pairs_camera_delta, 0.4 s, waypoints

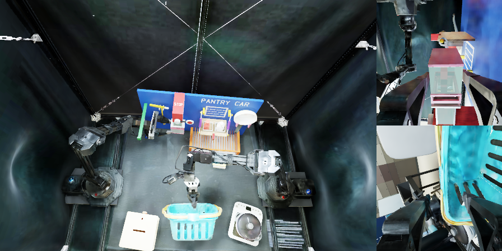R 24 352 989, 2 100 3, -2 -3 100, 44. L -86 10 1153, 98 16 10, 10 -88 47, 44. Camera 1244, 5 -44 -89

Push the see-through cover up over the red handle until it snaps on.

R: position x=+0 y=+0 z=+0 rotation rx=+0.0 ry=-0.1 rz=+0.0 grip=+1 | L: position x=+0 y=-1 z=-1 rotation rx=+0.7 ry=+0.7 rz=-0.4 grip=-44
